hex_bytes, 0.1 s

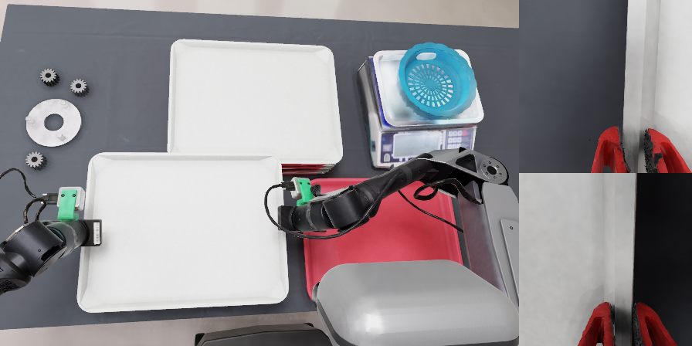R 168 852 127, -27 96 6, 96 27 3, 8. L -268 852 109, -1 96 27, 100 0 4, 10. Camera 1010, 12 95 28, 99 -13 0

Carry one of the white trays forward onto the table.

7D47F883B8018077FDFFF7C57E9829800800800FFF
